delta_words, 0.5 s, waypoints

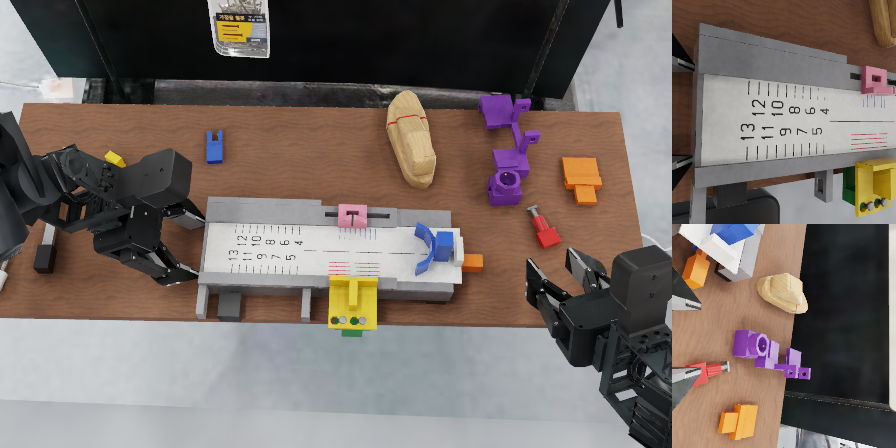R 245 771 305, -26 48 84, 96 4 27, 44. L -174 815 349, 57 82 -1, -1 0 -100, 62. Camera 936, 0 91 42, 100 0 0

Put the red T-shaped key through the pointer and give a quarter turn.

R right 30 down 20 away 16 tipaway 10 ccw 3 tipleft 1 close 1 L right 0 tipaway 0 close 1
